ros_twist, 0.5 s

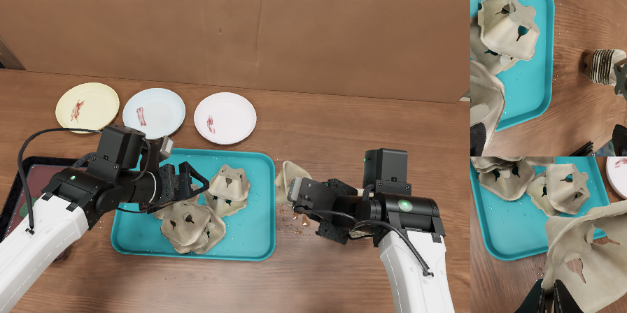R 285 -175 218, 31 51 -81, 95 -23 22, 8. L 307 55 211, 28 -67 -69, 4 -71 71, 86. Camera 51 -42 847, 47 2 -88, 7 -100 2

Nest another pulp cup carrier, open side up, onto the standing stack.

right_twist: {linear: {x: 0.004, y: -0.091, z: -0.014}, angular: {x: -0.42, y: -0.04, z: -0.04}}
right_gripper: {position: 0.000}
left_twist: {linear: {x: 0.002, y: 0.027, z: -0.016}, angular: {x: 0.35, y: 0.07, z: -0.25}}
left_gripper: {position: 0.086}
